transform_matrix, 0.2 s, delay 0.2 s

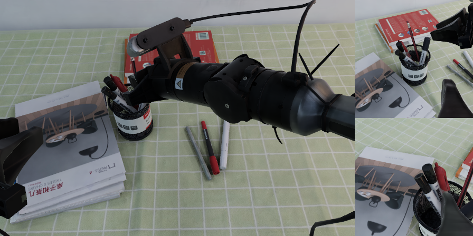R 401 111 197, 61 61 -50, 67 -74 -9, 29. L 200 209 307, 83 -35 -42, -39 -92 0, 26. Camera 21 32 558, 62 3 -78, 2 -100 -3
right matrix: 0.426 0.667 0.612 0.401 0.278 -0.740 0.613 0.111 0.861 -0.091 -0.500 0.197; gripper: 0.029
left matrix: 0.389 -0.390 0.835 0.200 -0.164 -0.921 -0.354 0.209 0.907 0.001 -0.422 0.307; gripper: 0.026

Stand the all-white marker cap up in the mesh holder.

right matrix: 0.438 0.665 0.604 0.392 0.287 -0.741 0.608 0.103 0.852 -0.093 -0.515 0.196
left matrix: 0.390 -0.390 0.834 0.200 -0.162 -0.921 -0.355 0.209 0.906 0.003 -0.423 0.307; gripper: 0.027
